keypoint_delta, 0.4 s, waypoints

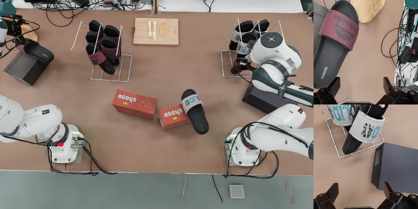R 510 873 483, 26 96 14, 92 -20 -35, 89. L -742 864 742, 16 85 50, 2 -51 86, 89. Camera 1108, 0 95 33, 100 -1 0

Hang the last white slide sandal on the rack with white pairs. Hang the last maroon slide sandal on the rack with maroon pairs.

R405494486512506493490499436 L434507533468544471530497448
